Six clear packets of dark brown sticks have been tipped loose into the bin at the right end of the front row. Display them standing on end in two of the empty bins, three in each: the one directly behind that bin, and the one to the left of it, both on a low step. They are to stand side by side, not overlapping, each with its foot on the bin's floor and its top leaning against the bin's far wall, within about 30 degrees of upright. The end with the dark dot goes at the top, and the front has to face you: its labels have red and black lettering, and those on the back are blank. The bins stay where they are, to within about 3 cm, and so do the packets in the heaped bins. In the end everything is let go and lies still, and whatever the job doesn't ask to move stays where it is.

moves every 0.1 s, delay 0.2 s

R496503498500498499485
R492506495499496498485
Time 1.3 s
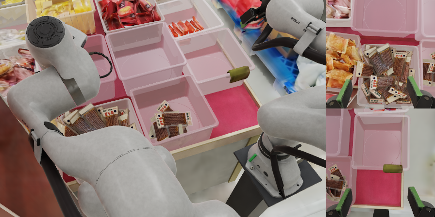C554 R583664467479588542592503539091e631621325 L434664402481588543591501541090e512619273

R481514489499491495488
R471521484498486493500
R475517486499488494500
R473519485498486493500
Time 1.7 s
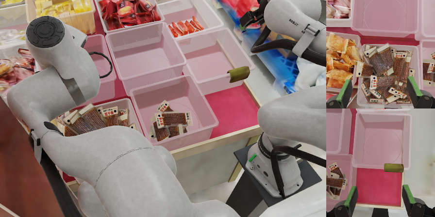C554 R579668464480590540589500545076e633621326 L434664402481588543591501541090e512619273

R471520484498485492500
R469522483498483492500
R466525481498482491500
R464527481497481492500
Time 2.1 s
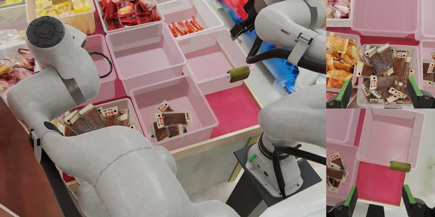C554 R572673460481591536583496555076e636620328 L434664402481588543591501541090e512619273

R464526483497482492500
R463527484497481492500
R461527484497481493500
R462527485497482493500
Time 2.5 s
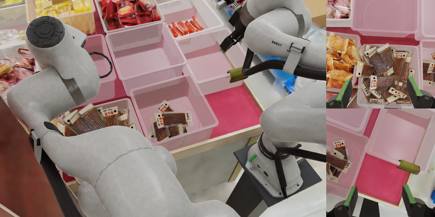C554 R562682452483594530570490571076e640617333 L434664402481588543591501541090e512619273

R462529485496481494500
R462531484496480494500
R464530486496481495500
R466534487496481495500
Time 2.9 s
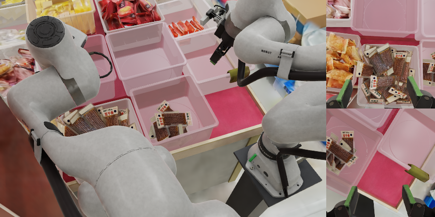C554 R553689448484595525557488581076e640613340 L434664402481588543591501541090e512619273

R468538488495480495500
R472538489495481495500
R474542490495481495500
R476544491495481496500
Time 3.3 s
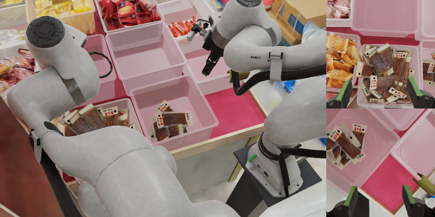C554 R545700443485597519538488592076e637606351 L434664402481588543591501541090e512619273

R478544492495482496500
R479546492494481497500
R478547492494481497500
R479546493494481497500
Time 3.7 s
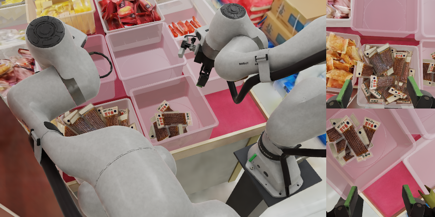C554 R541710440487598514523489597076e631600360 L434664402481588543591501541090e512619273

R480543494495483497500
R481540495495484498500
R481537496495485499500
R481535497495486499500
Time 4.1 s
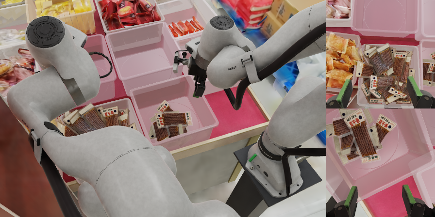C554 R537723437488599508505493600076e622595371 L434664402481588543591501541090e512619273

R482533498496487499500
R483530499497488499500
R484526500497489499500
R486522501497491499500
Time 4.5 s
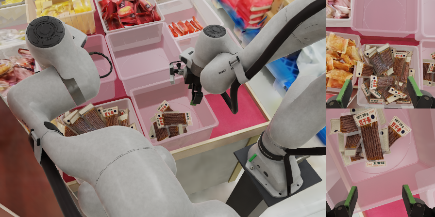C554 R534732435489599503491496600076e613593379 L434664402481588543591501541090e512619273

R487518503498493499500
R489514503499495500500
R490513503499495500500
R490512502499495500500
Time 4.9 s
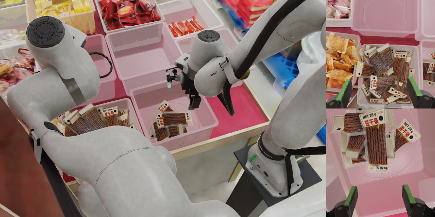C554 R532738434490600500483498599076e606593385 L434664402481588543591501541090e512619273

R490512502499495500500
R490511503499496501500
R491509503499497501500
R493506504
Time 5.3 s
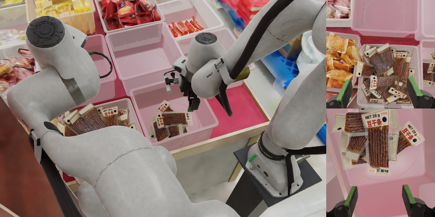C554 R531740434490600499480499598076e603593387 L434664402481588543591501541090e512619273

R494504504
R494503504
R494502504
R494502503
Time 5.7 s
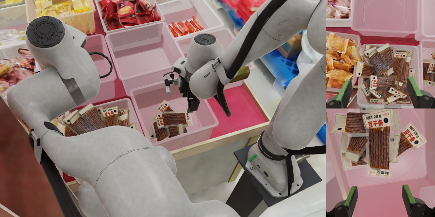C554 R530741434490600498479500598076e601593388 L434664402481588543591501541090e512619273

R495502503
R496502502
R498502501
hold
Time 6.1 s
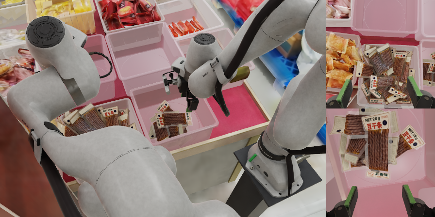C554 R529741434490599498478500598076e600594388 L434664402481588543591501541090e512619273

hold
hold
hold
hold
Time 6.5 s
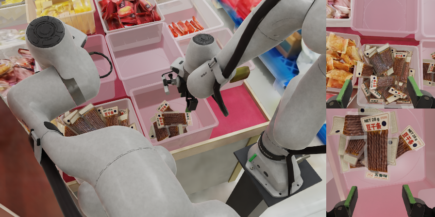C554 R529742435490599498478500598076e598594389 L434664402481588543591501541090e512619273

R500504499
R500509499
R499523497500500501500
R500535496501500502500
R501539496
R502538497
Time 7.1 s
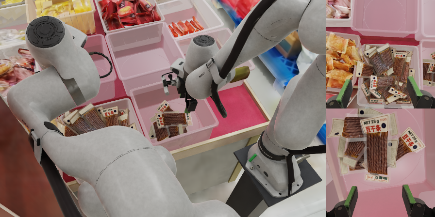C554 R527745434487599498479499598076e594595390 L434664402481588543591501541090e512619273

R501534497
R497530498501499500500
R494528498
R494527500
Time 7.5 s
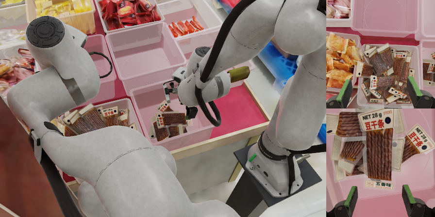C554 R529755433487599499479498598076e583598394 L434664402481588543591501541090e512619273

R495525502
R495520503
R495517503
R495513503
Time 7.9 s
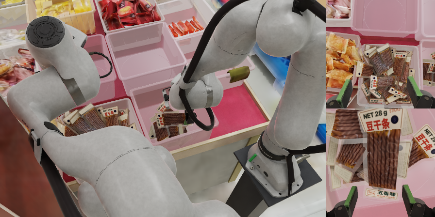C554 R528763432487599499478498598076e574602397 L434664402481588543591501541090e512619273

R495512502
R495511502
R496508502
R496507502
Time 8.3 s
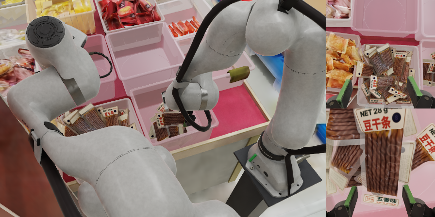C554 R528766432487599499478498598076e570604400 L434664402481588543591501541090e512619273

R496506502
R496504502
R496502502
R496501502
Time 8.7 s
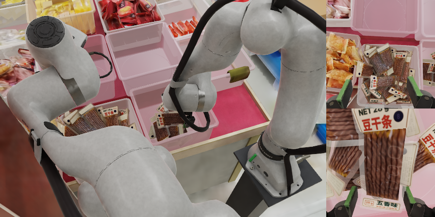C554 R527768432488599499478498598076e568606402 L434664402481588543591501541090e512619273

R496500502
R496499502
R497499502
R498499501
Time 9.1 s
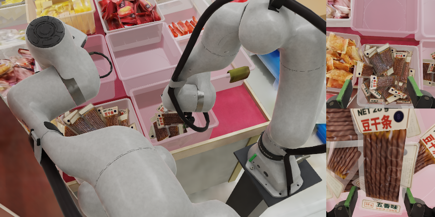C554 R527768432487599499478498598076e568606403 L434664402481588543591501541090e512619273

R498499501
R498499501
R498499501
hold
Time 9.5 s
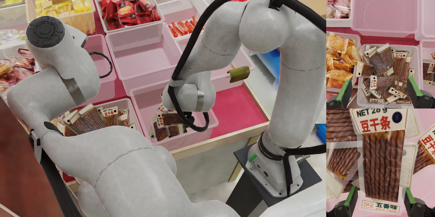C554 R527768432487599499478498598076e568606404 L434664402481588543591501541090e512619273

hold
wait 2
R500500500500500500460
R500500500500500500460
R500500499500500500460
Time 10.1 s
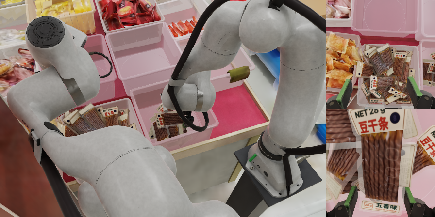C554 R526768433486599499478498598073e568606404 L434664402481588543591501541090e512619273

R501501498499500500460
R502501498499500500460
R502501498499500500460
R502501498499500500460
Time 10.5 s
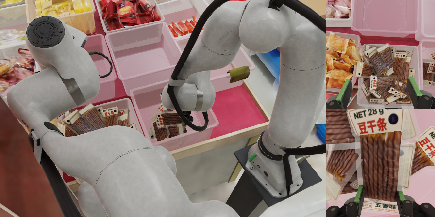C554 R526768433486599499478498598053e568606404 L434664402481588543591501541090e512619273

R501501498500500500460
R501501498
R501501499
hold
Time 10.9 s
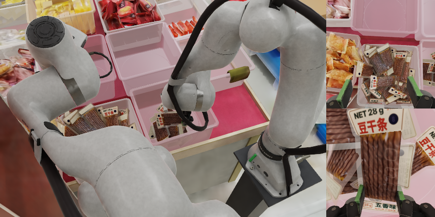C554 R526768433486599499479498598053e568606404 L434664402481588543591501541090e512619273

hold
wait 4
R502496499 L503501505499500498493
R502491499 L506503511498500496493
R502484500 L510504518496500493495
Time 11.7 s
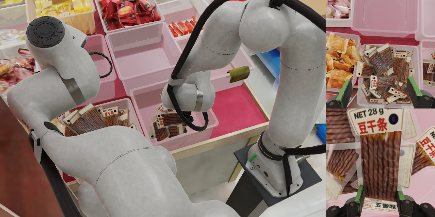C554 R526768433486599499478498598053e568606404 L434664402481588543591500541088e511618274

R502478500 L514505525495500491500
R502471498499502500490 L515503529494499490500
R501466496499503501490 L516503531494499490500
R498461497499505502490 L517503534493499489500
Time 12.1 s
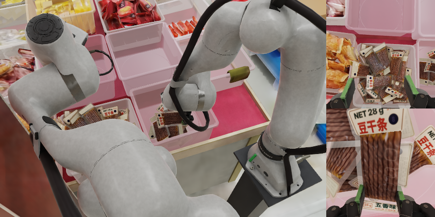C554 R526766434488599501477496597053e570604401 L437667407487591540591496540083e507614277

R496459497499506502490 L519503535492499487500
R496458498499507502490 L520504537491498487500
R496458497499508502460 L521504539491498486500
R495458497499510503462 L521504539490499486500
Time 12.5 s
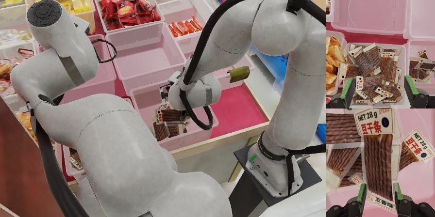C554 R524758436487599503480494598038e576601397 L442669414495593536591489541083e502607285

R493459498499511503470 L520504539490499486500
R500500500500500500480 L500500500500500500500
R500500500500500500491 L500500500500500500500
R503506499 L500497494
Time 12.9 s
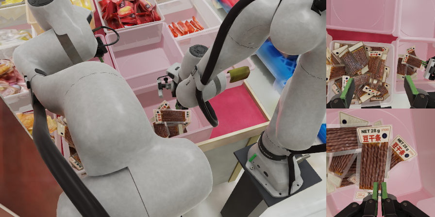C554 R521750439484599506487492599000e583597394 L446672423505595530589483542083e496601293

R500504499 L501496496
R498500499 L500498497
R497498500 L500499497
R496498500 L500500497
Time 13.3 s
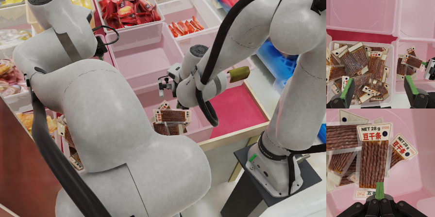C554 R523752438485599505486493599000e583597394 L446671422504595530589483542083e496601294

R496498500 L500500498
R497498500
R498498500
hold
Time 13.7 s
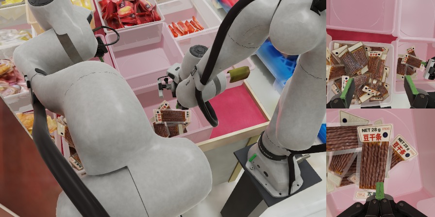C554 R522751438485599505485493599000e583598394 L446671421504595531589483542083e496601293

hold
hold
hold
hold
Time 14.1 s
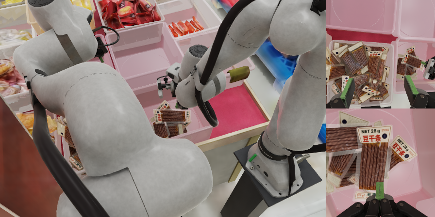C554 R522751438485599505486492599000e583597394 L446671421504595531589483542083e496601293

hold
hold
hold
R502501499499501498540
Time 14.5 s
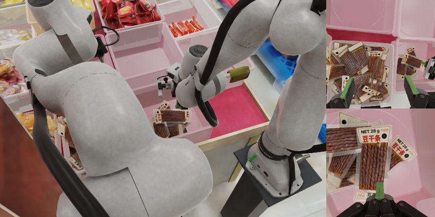C554 R522751438485599505487492599000e583597394 L446671421504595531589483542083e496601293

R502503498499502497540
R505507495497504492540
R508511491496506488540
R509517491495508486540
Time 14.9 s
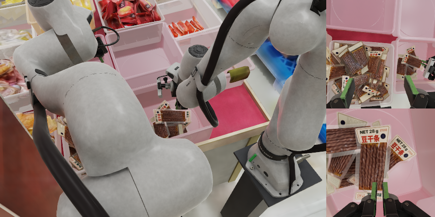C554 R522751438487599506489493599023e582598394 L446671421504595531589483542083e496601293

R509521492495509485540
R508525495496507487533
R506526498498505490523
R505525500499503492513
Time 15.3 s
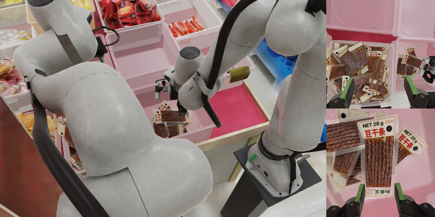C554 R524755435498600502497498600062e579599394 L446671421504595531589483542083e496601293

R504519500499501494500
R502516500499500496500
R501514500
R500514499
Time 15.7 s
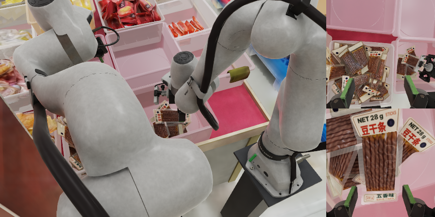C554 R525761435504600501499499600076e573601395 L446671421504595531589483542083e496601293

R500514499
R499513499
R499512500
R499512501
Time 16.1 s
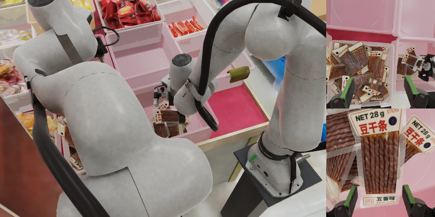C554 R526763434505600501499499600076e571603396 L446671421504595531589483542083e496601293

R500510501
R500508501
R500506501
R499505501
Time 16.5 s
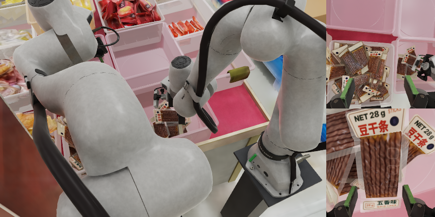C554 R526765434506600501499499600076e569604396 L446671421504595531589483542083e496601293

R499504501
R500504501
R500503501
hold
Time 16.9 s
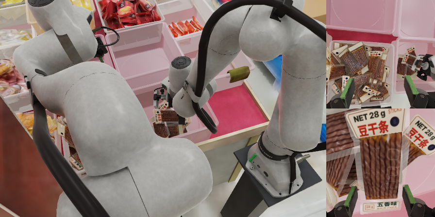C554 R526766434505600501499499600076e568604397 L446671421504595531589483542083e496601293

hold
hold
hold
hold
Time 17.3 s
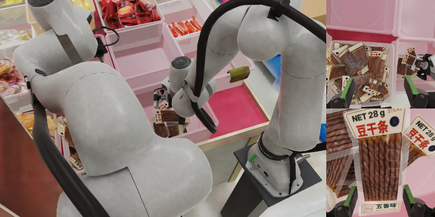C554 R525766435505600501499500600076e568605398 L446671421504595531589483542083e496601293

hold
R500499500500500500460 L503500505499499499500
R500499500500500500460 L505501509498499497500
R500494500500500500460 L511503521495498493500
R500488500500500500460 L518505531492496489500
R500477500500500500460 L525507540490495486500
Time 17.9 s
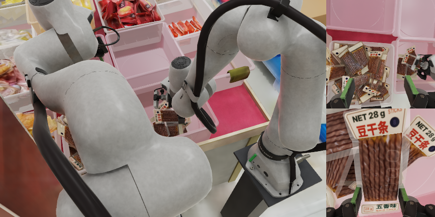C554 R525766435505600501499500600054e568604397 L446671423504595530589483542083e495600296

R500465500500500500460 L530508545487494484500
R502463498500500499460 L526506539488495485500
R502455495499501499460 L526505539488495486500
R503450493 L526503538488494485500
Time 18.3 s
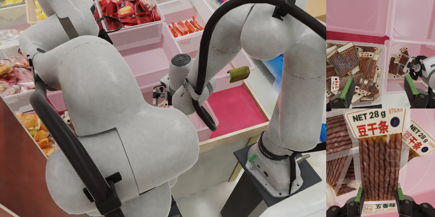C554 R524760437504600502498498600052e573602396 L452675435514597521585477547083e489595310

R505452492 L525501534489495486500
R501450495501504501490 L525501536489495486500
R497450497502507502490 L526501537488495486500
R497456497503507502490 L524500533489495488500
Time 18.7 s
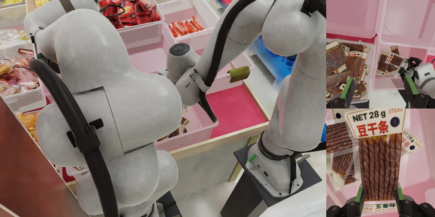C554 R521748437502600502499498600052e584597394 L458677445524596513580473553083e484593325

R492459501504509503490 L524500533489495488500
R486461506505512504490 L524500533489495488500
R483464508505513504490 L524499531489495489500
R480464512506514505490 L523498531489495489500
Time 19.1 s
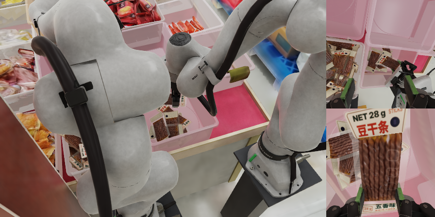C554 R516736439496600506508494599052e593595392 L463679454533594505576470558083e480594338

R479464516506514506490 L523498531489496489500
R479465517506514506490 L523497530490496490500
R481465522506515507490 L521497528491496491500
R482465526507515508490 L520497525491496491500
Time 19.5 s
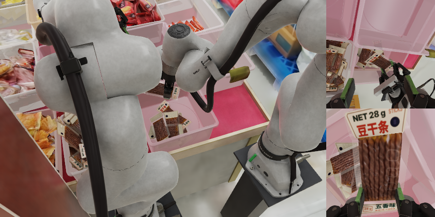C554 R508728443490599511520491597052e596594391 L467680461540592499572469563083e477597348

R483467528507515508490 L518495522491497492500
R483467529507515509490 L516494519492497493500
R482467530506515510490 L515494517493497494500
R483469529506514510490 L515493514494498494500
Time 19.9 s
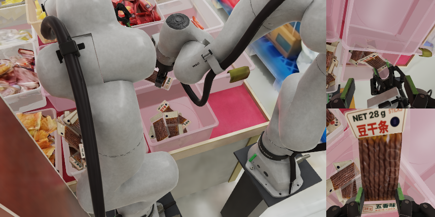C554 R502719451483597519535488593052e598594390 L470682468545589494568469566083e474600358

R489476521504510507490 L513492510495498495500
R491480518504509506490 L512492507496498496500
R492482515503508505490 L511491505496498496500
R493484514503508505490 L511491503496499497500
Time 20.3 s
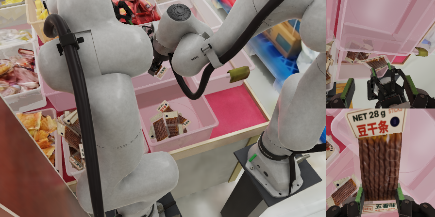C554 R497711458477594524546489588052e598594391 L471683471548587492567470568083e473603363

R494485513503507504490 L511491502497499497500
R495488512503506503490 L511491502497499497500
R496490510503505502490 L511492501497498497500
R496491509503504502490 L511492501497498497500
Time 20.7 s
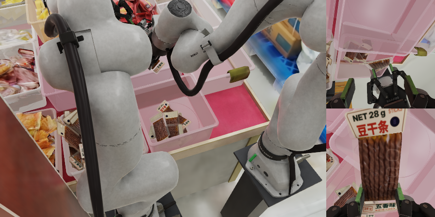C554 R494707462473592527552490585052e598594391 L472683472549587491566470568083e472603364

R496492508502504502490 L511492501497499497500
R497493509502504502490 L511492502497499497500
R497493509502504502490 L511491502497499497500
R498495507502503501490 L510491502497498497500
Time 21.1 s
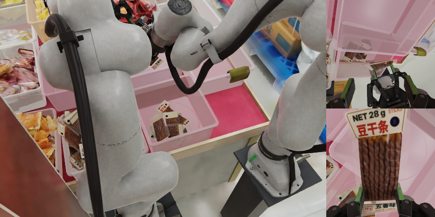C554 R493705464472591529555491583052e598594391 L472683473549587491566470569083e472604365

R498497505502503501490 L510491501497498497500
R499498504 L510491500497499497500
R500499503 L510491499497499498500
R500500503 L509492499497499498500
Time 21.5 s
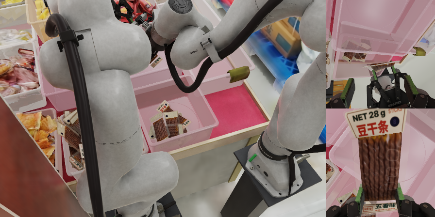C554 R492704465470591530557491582052e598594391 L472683473550586491566470569083e472604366

R500500503 L507493500
R500500502 L504496500
L502498500
hold
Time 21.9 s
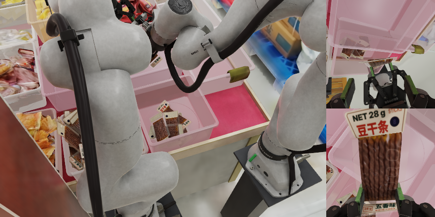C554 R492704465471590531558490581052e598594391 L475681473551585489565470570083e472605366

hold
hold
hold
hold
